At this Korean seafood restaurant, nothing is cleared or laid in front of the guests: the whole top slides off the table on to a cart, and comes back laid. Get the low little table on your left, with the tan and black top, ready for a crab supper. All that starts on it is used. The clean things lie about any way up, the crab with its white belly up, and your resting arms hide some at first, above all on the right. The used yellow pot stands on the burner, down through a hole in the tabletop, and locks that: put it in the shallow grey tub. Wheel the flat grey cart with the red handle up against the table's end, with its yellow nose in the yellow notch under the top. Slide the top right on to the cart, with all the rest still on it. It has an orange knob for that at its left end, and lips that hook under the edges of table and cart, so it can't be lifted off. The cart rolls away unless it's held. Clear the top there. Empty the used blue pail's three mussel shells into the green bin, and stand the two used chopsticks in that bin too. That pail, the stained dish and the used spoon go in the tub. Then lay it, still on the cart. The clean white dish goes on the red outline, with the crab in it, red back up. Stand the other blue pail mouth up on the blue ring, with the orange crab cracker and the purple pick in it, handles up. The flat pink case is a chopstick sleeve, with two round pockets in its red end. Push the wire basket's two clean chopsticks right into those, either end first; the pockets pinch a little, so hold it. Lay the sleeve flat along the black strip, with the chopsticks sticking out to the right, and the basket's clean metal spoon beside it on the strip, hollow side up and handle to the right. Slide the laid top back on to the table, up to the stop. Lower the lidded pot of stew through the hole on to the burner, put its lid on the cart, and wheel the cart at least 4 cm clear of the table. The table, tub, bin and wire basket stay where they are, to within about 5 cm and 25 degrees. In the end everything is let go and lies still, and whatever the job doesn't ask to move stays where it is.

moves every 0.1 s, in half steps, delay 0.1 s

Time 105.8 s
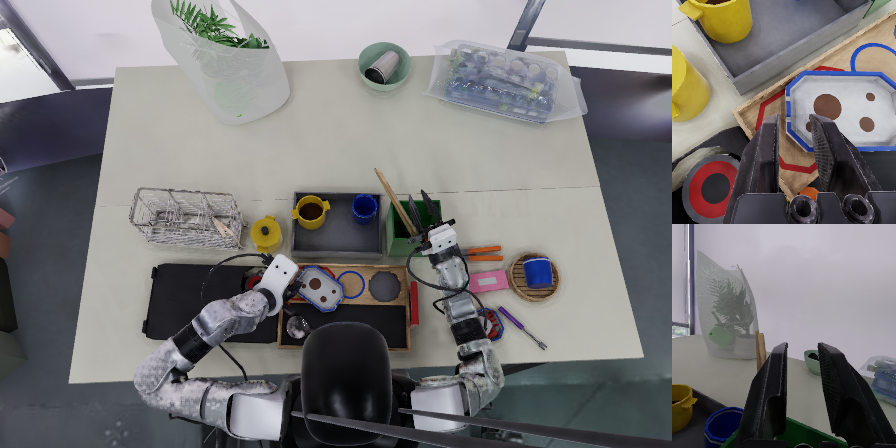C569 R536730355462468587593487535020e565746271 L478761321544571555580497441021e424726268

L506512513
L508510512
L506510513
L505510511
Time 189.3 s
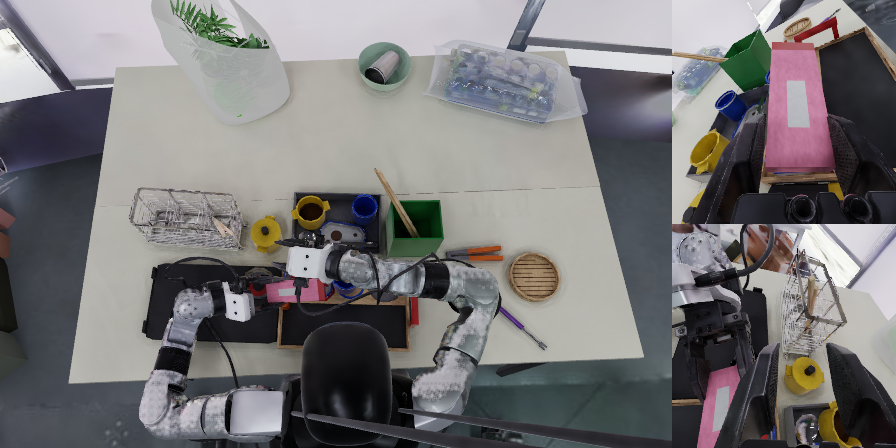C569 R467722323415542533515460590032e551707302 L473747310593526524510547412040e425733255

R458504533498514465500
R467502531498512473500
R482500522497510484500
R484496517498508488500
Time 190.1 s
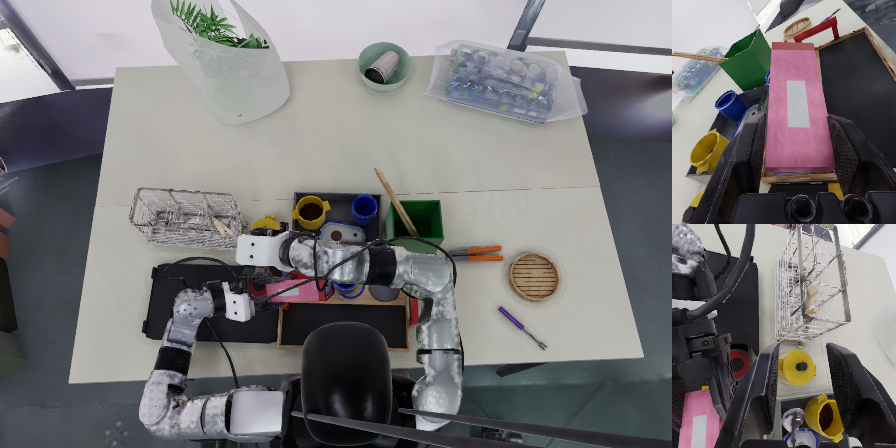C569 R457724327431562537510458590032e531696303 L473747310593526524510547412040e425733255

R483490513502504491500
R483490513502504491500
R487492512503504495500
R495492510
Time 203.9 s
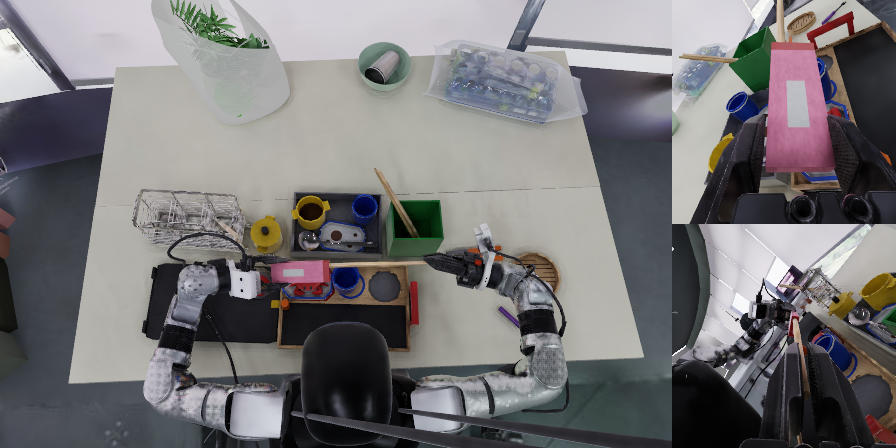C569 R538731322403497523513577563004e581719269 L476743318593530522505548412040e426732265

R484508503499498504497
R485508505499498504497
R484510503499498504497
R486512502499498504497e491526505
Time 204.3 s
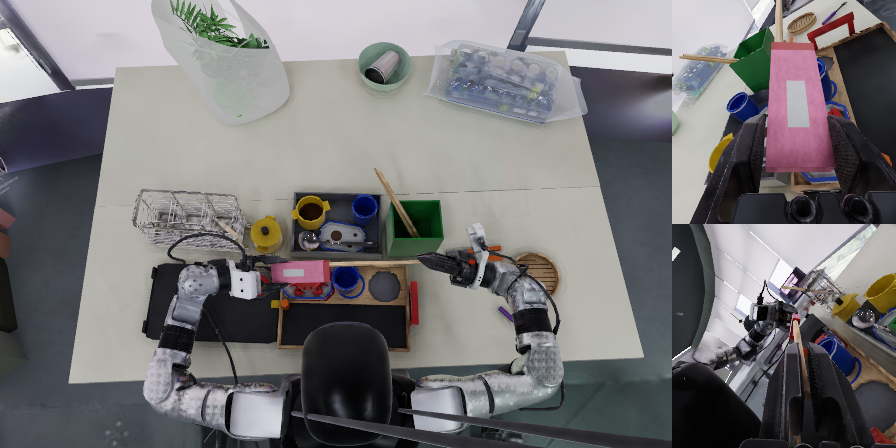C569 R535732322403494523510577563004e580721270 L476743318593530522505548412040e426732264

R484510503e491526505
R486508502501498502497
R488508502501498502497
R484508503499496504497
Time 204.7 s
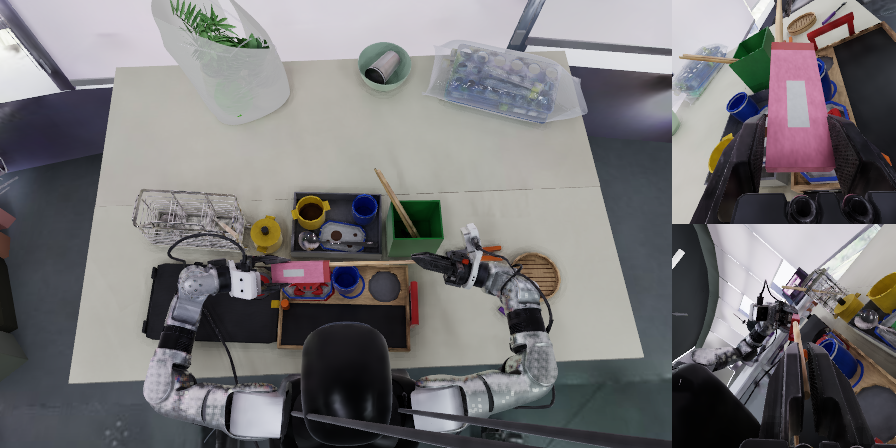C569 R533734323403492522508577563004e579724271 L476743318593530522505548412040e426732264

R484508503
R484510501
R483508499499498502497
R481508499
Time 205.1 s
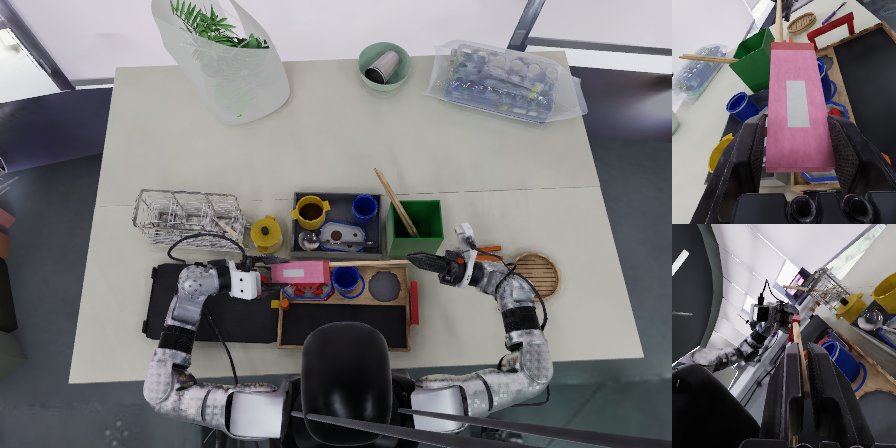C569 R530735323403491520506578563004e578726272 L476743318593530522505548412040e426732264

R481506499
R479504500
R479504498
R477504499
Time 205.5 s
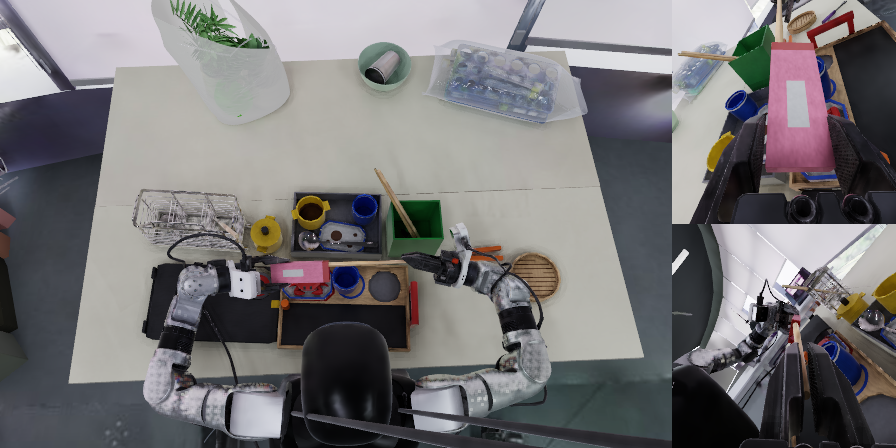C569 R528735323403491520506577563004e578727272 L475743318592531522506547412040e426732264

R476504497
R478504496
R478502496
R478504496
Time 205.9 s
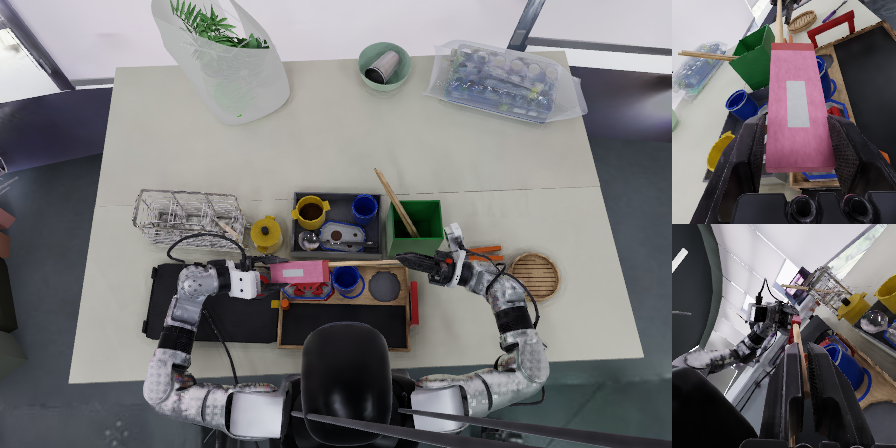C569 R526735323403491520506577563004e577728272 L475743318592531522506547412040e426732264

R478504496
R478502496
R478500496
R477500494500500500497
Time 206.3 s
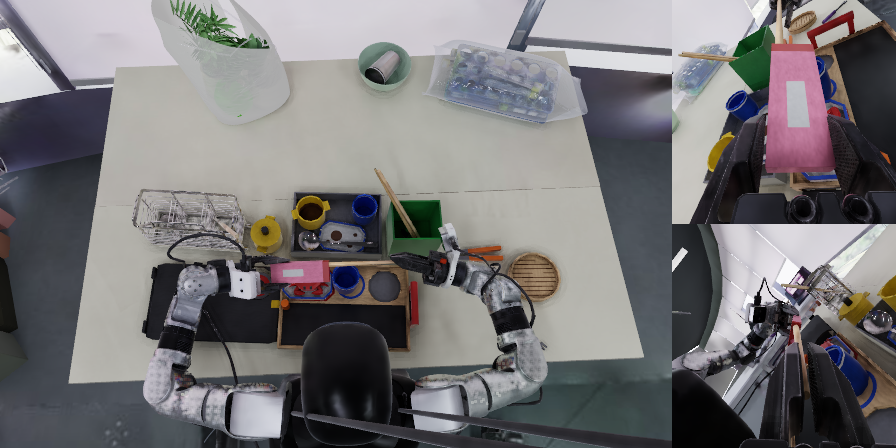C569 R523736323402491520506577563004e577729272 L476743318593530522506548412040e426732264

R477500494
R477498494499502498497
R480498496499502496497
R480496496501502496497e493520492
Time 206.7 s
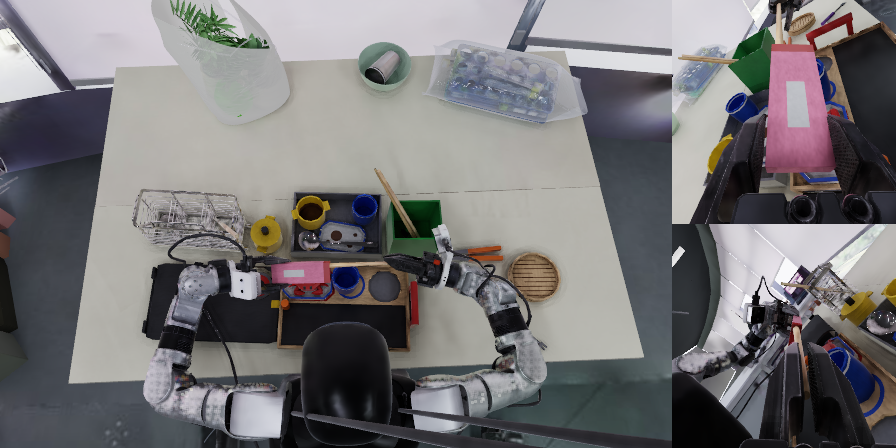C569 R519735322402492521508577563004e577730271 L476742318593530522505548413040e426732264

R482498497500504494497e493520492 L497502503
R484498496502504493497 L497504503
R484500496 L497504503
R483502499 L497504503
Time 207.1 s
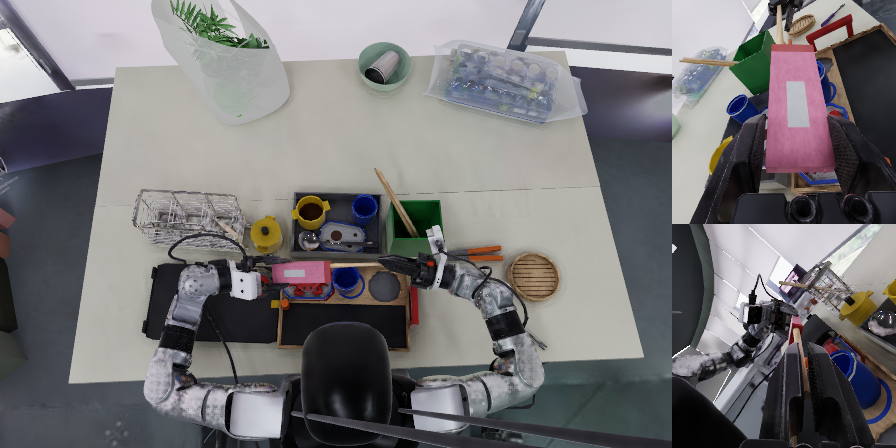C569 R517735322403496522511576564004e576731271 L476742318593530522505549413040e426732265

R483504499 L496504501
R480504497
R478502496
R500500500500500500497 L500500500
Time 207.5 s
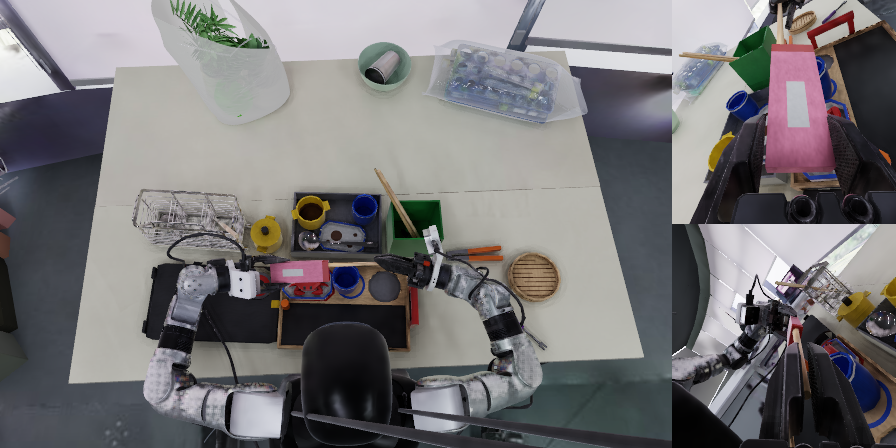C569 R515735323403496524513576563005e576732271 L475743319592531523505548412040e426732265

R500500500 L500500500500500500490
hold
hold
hold
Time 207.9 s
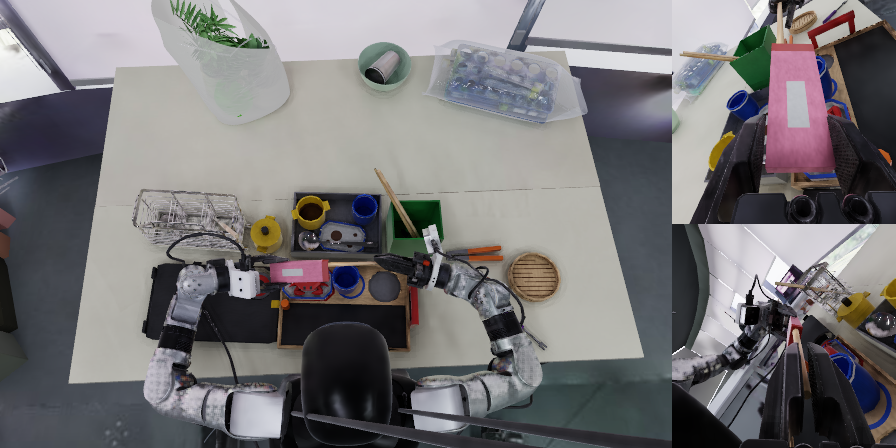C569 R516735323403496524513576564005e576732271 L475743319593530522506548412040e426732265

hold
hold
hold
hold
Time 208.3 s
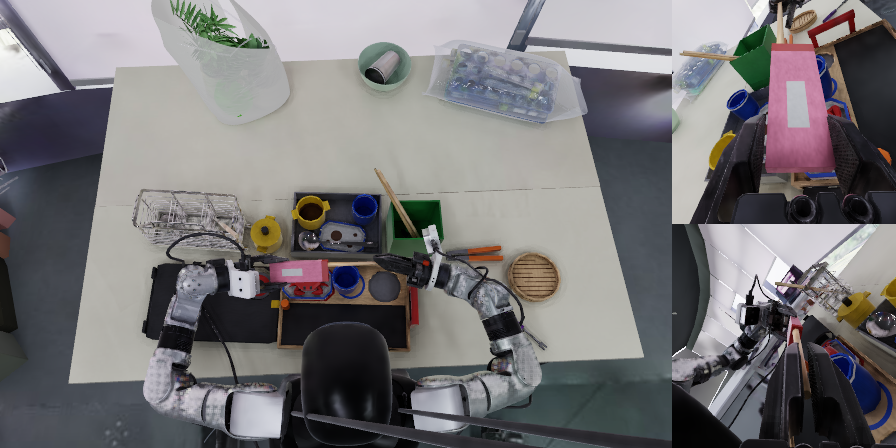C569 R515735323403496524512576563005e576732271 L475743319592531523506548412040e426732265

R500502500500500500514
R500500500500500500510
R499498498501500502506
R499496498
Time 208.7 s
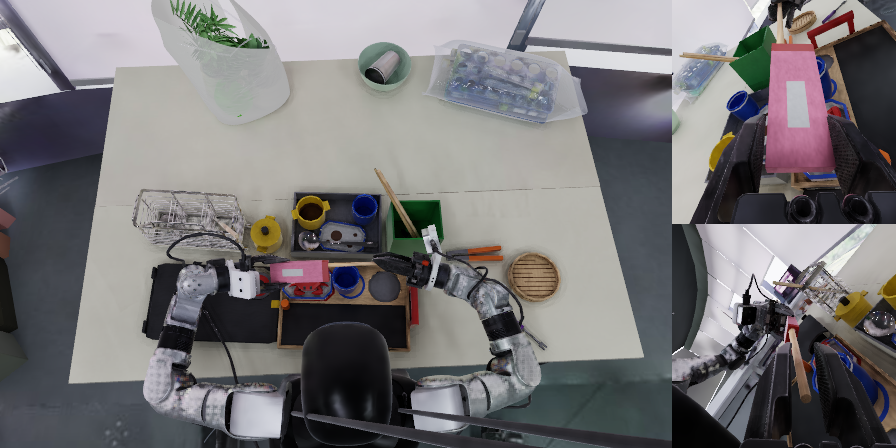C569 R515736323403497524514576563014e576732271 L475743319593531522505548412040e426732265

R499496498
R500496500
R523492499
R546490499
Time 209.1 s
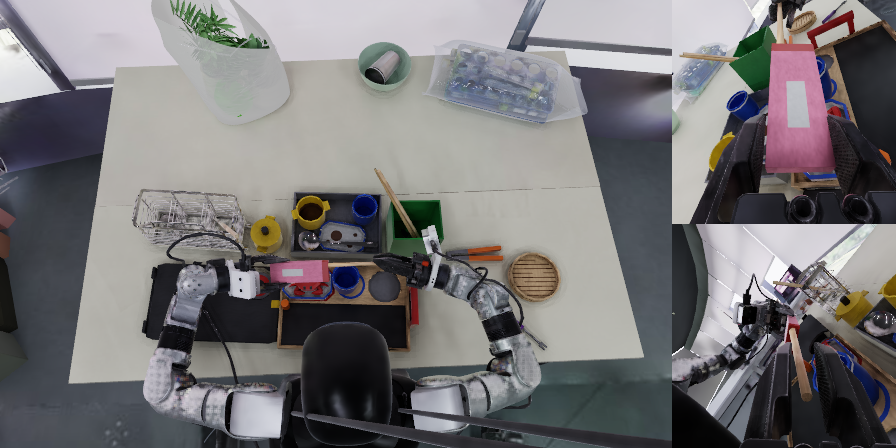C569 R516735322403496524512576564014e576731270 L475743319593531522505548412040e426732265

R569490500 L471506500
R579490499 L442510503
R559496501 L449506503
R507498504505502490516 L460510477
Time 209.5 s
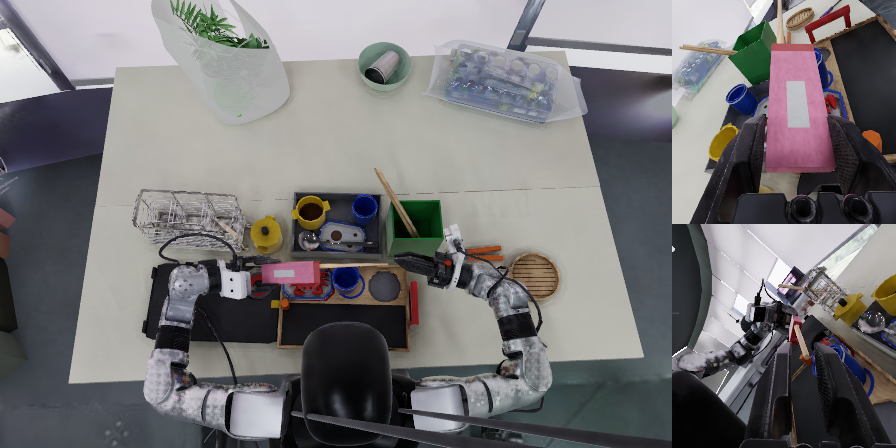C569 R528733322403495524512576564014e578728269 L469744319592531522505547412040e426732263

R466498504513502480516 L468514449
R449494503516500476509 L467516439
R437488506522500475500 L483500465506502500490
R427488507525502472500 L495494489506502500490e492482494
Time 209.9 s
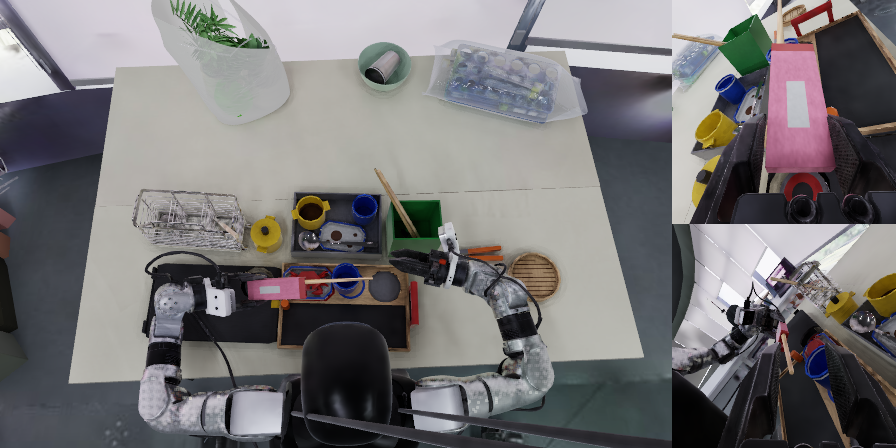C569 R520733323403506524522568570030e578727270 L463748310592531523506546412040e425731258

R449494505517502480500e489514518 L499494498e492482502
R446498501515502479500e486514523
R439498506519502472500
R453496504516502476500
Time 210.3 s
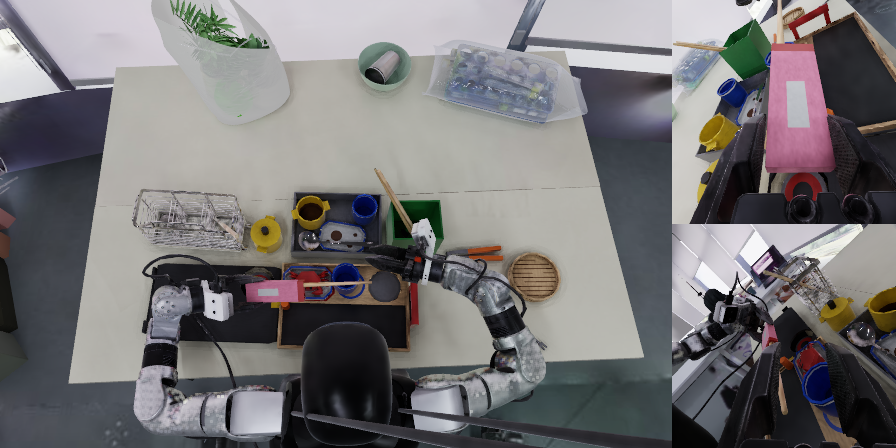C569 R509730324405516527531554578030e576729275 L463747310593530522505548413040e424730257

R448504501513500475500
R437504504517502472500
R448502501512500478500
R450508500512502476500
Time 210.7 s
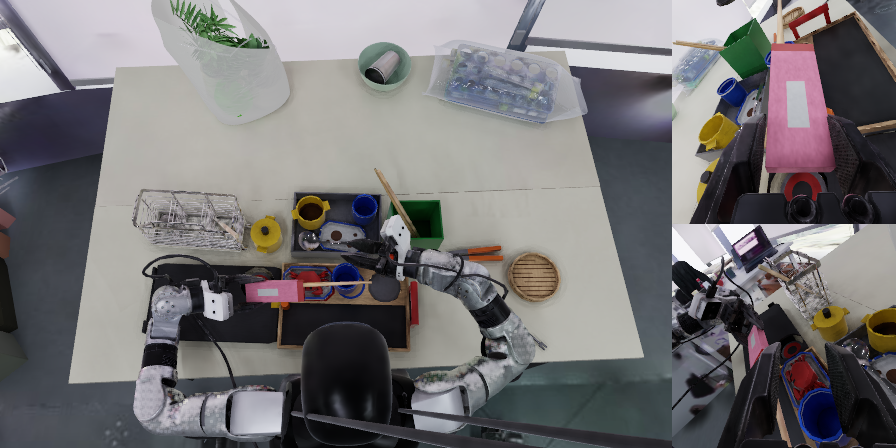C569 R499728325408526529538540583030e572728283 L463747310593531522505548412040e424729257

R441506505516502470500 Le495486504
R451504502514500477500 Le495486504
R451510502512502476500
R442506507517504472500
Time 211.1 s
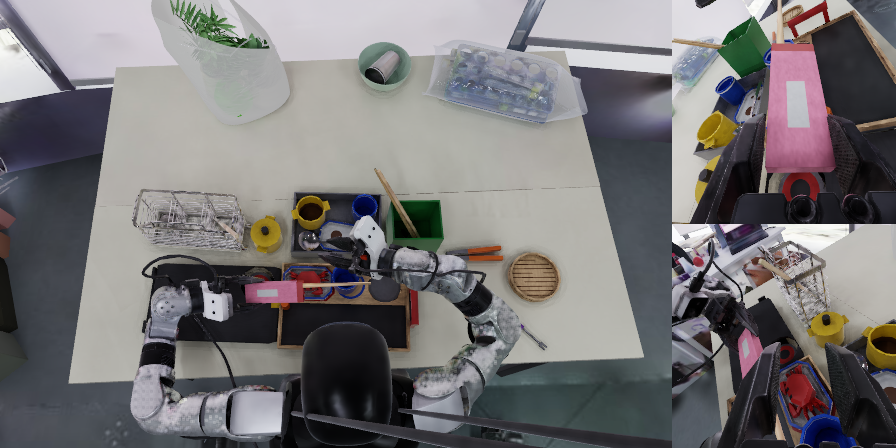C569 R490728326413535534544526586030e565725291 L463747309593531522505547412040e423728257

R451502502514500477500
R454512507513504473500e445486539
R443508511516504470500e428478544
R452502506514502477500
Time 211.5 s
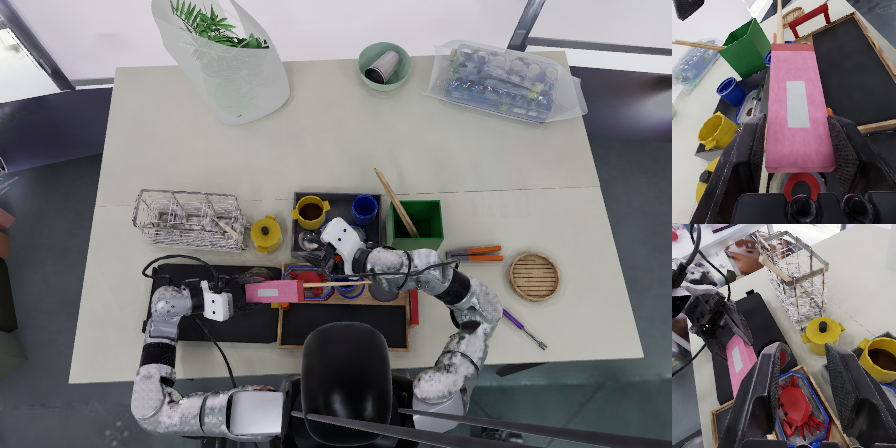C569 R478726325417543536544510589030e556722298 L463747310593531522505548412040e423728257

R458508514515506473500
R446504514518506470500
R452502508516502476500
R463508515514506477500
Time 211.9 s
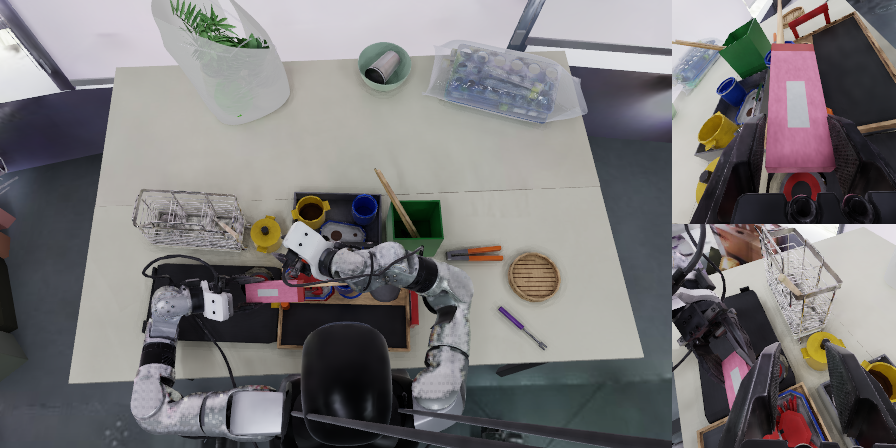C569 R468725326424550542545494589030e544716304 L463747310593531522505548412040e423728258

R461504516516506476500 Le497490503
R453498512518504476500 Le497488503
R478504517512506484500e452490502
R483502520511506486500e460496497
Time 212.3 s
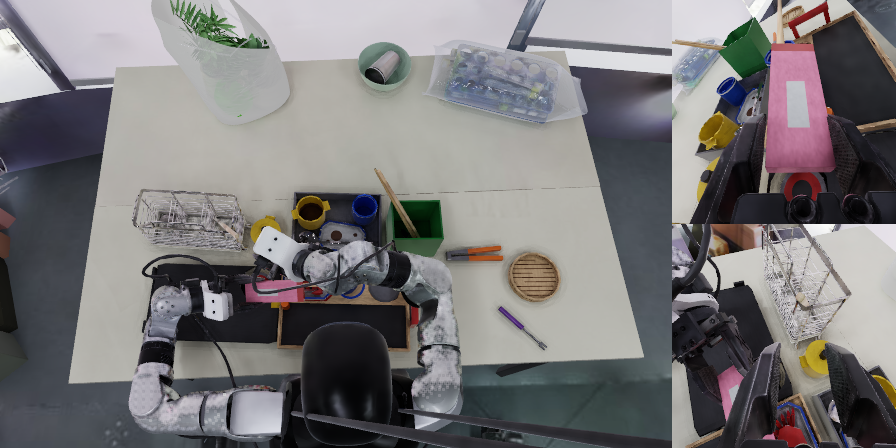C569 R461726326430556545544483588030e534711305 L463747310592531522505548412040e423727258

R482494518511506488500
R483492520513506488500
R484494515512506490500
R485498513511504488500
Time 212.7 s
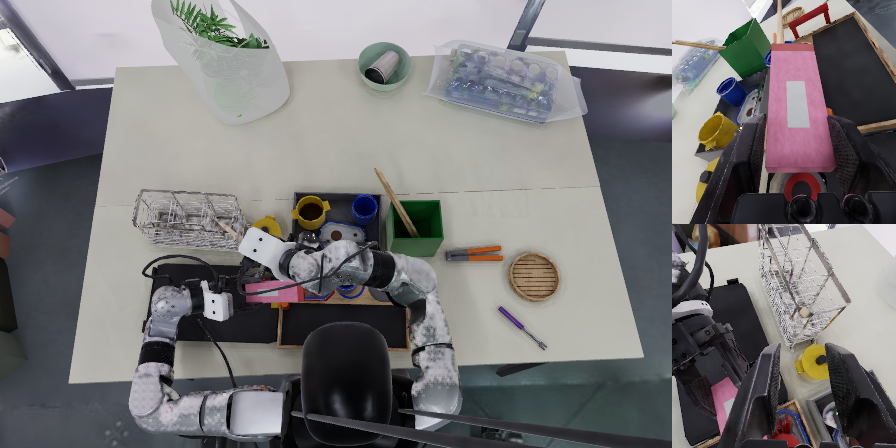C569 R457725327434557548544477587030e528709305 L463747310593531522505548412040e423727258

R487498512510504491500
R489498514510504491500
R487498512510504491500
R491498511508504493500
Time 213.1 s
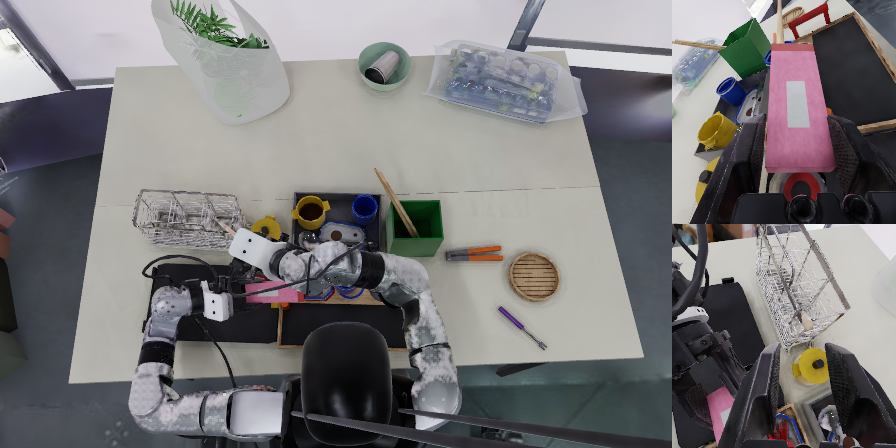C569 R454725327436558550543473586030e525707304 L463747310593531522505548412040e423726258

R497500509507504494500
R501498510505502496500
R502498508505502496500
R503496510506502498500
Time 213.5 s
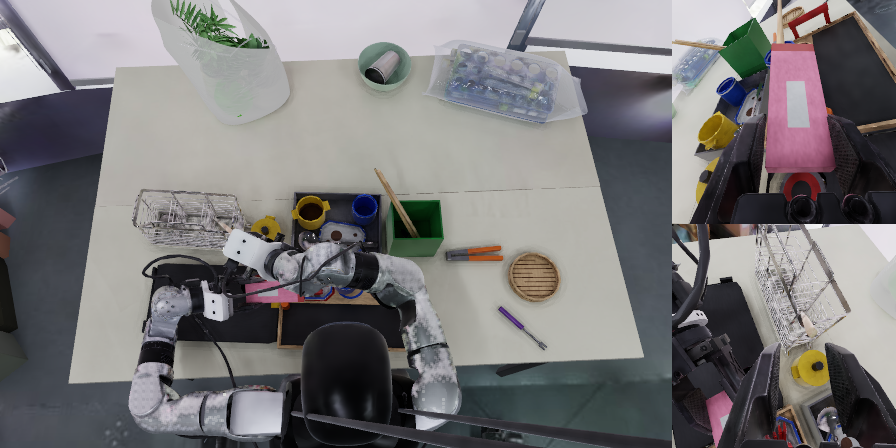C569 R454725327437559550543472586030e523706303 L463747310592531522505548412040e423726258

R503496510506502498500
R502496508506502498500
R501498504
hold
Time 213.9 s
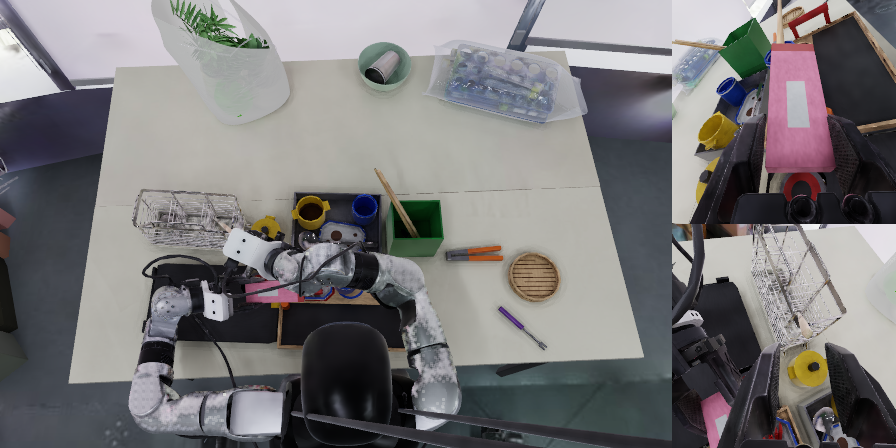C569 R454725328438558552543470585030e523706303 L463747310592531522505548412040e423726258

hold
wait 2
R488514514
R478524523
R475526528501498502500
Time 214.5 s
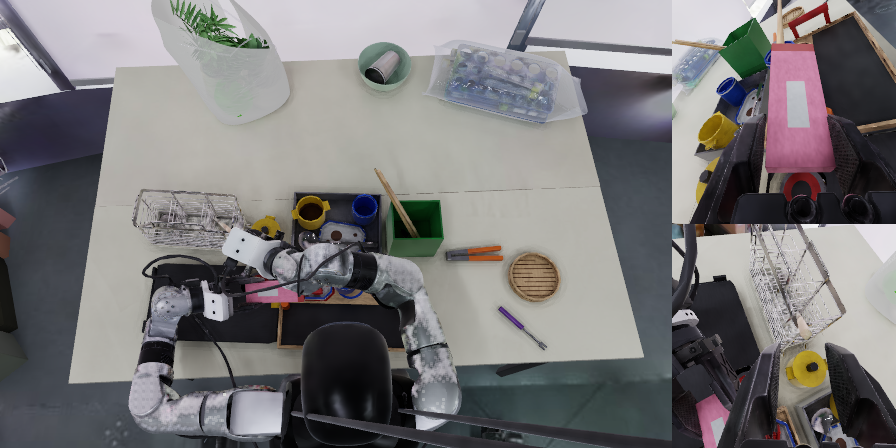C569 R452727330438559553543469585030e522706303 L463747310592531522505548412040e423726258

R478520523
R480516518
R483512513
R485510513
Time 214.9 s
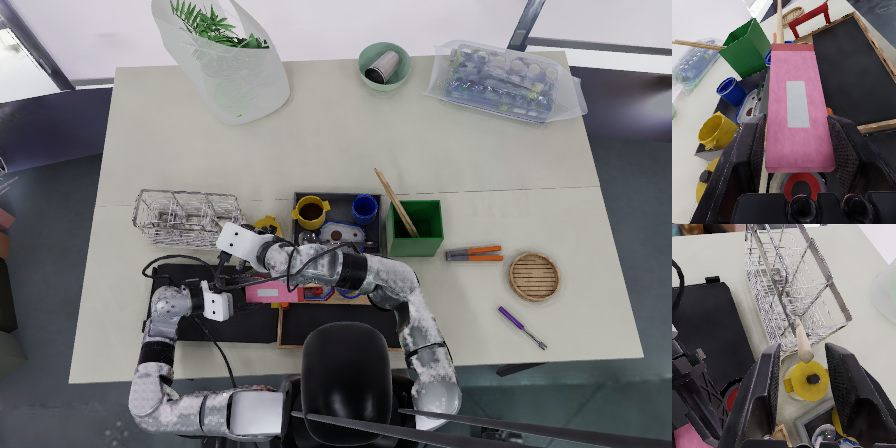C569 R449730334438558552543469585030e520706302 L463747310592531522505548412040e423726258

R486508510
R486508508
R488508510
R488508508
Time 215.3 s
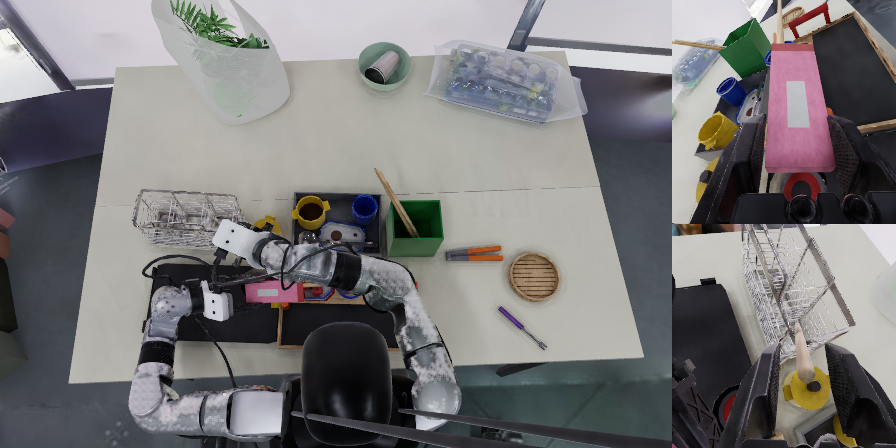C569 R447732335438558552543469585030e518706302 L463747310592531522505548412040e423726258

R491504505
R494502502
R498500501500498500471
R498498499500498500471
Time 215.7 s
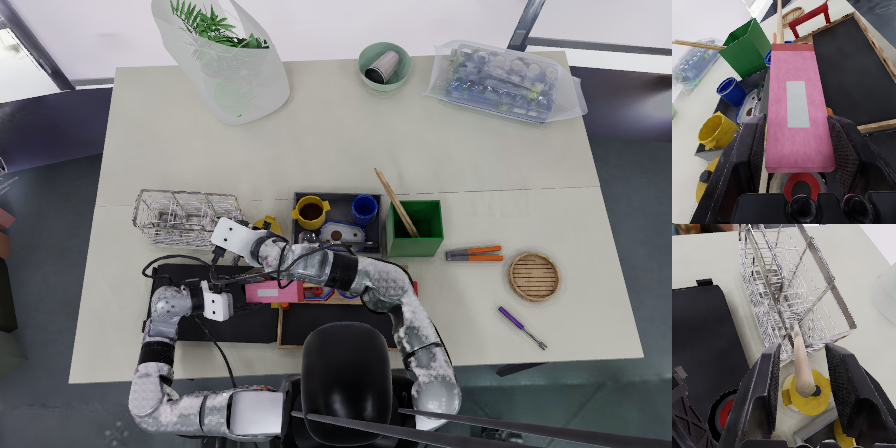C569 R447733336438558552543469585016e517706301 L463747310592531522505548412040e423726258

R498498499500500500485
R498498499500500500495
R498498499500500500495
R499498498500500500495
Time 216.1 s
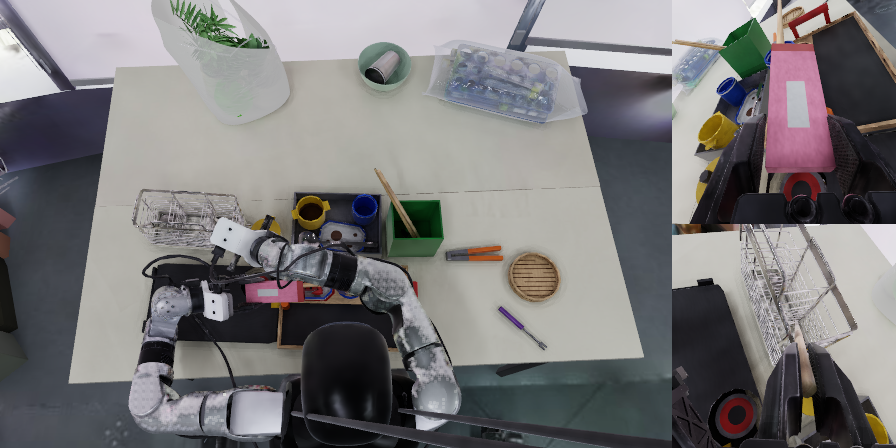C569 R446733336438559552542469585006e517706301 L463747310592531522505548412040e423726258

hold
hold
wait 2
R503470497497500497495
R507440496494500493495
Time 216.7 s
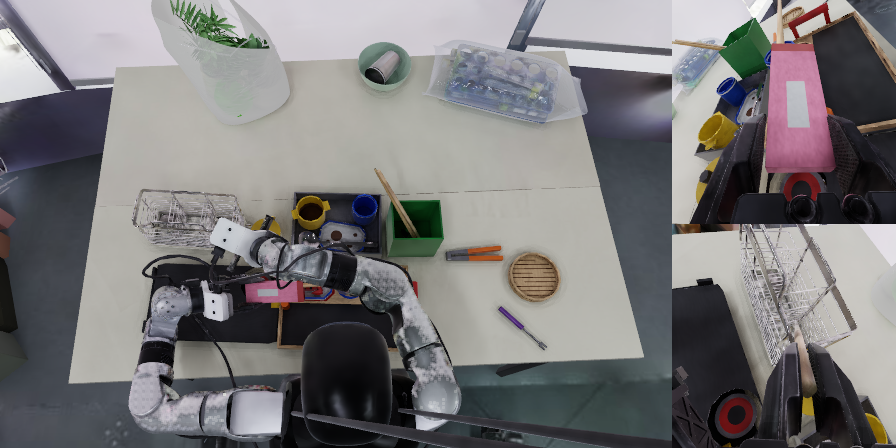C569 R447731336439559553542467585006e517704301 L463747310592531522505548412040e423726258

R507450496493500496495
R521458487495494504495
R535458477500488508495
R543444469507484508495
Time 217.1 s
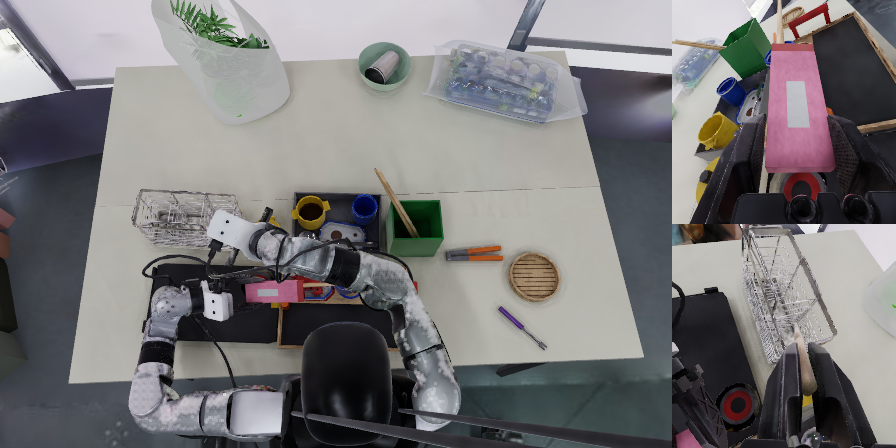C569 R450720335437558552541468586006e519698301 L463747310592531522505548412040e423726258

R526462467504486505495
R525460472504484505495
R533452478502482508495
R544440481505480509495
